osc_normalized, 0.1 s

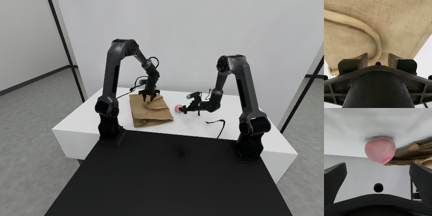R 366 -48 67, 62 64 -46, -72 70 1, 99. L 367 222 98, 22 27 -94, -51 85 12, 43. Camera -482 -23 577, 84 14 -53, 17 -99 0

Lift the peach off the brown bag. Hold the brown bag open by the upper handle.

[0.023, 0.040, -0.036, 0.000, 0.000, 0.000, -1.00, 0.001, 0.017, -0.041, -0.002, -0.003, -0.002, 0.15]
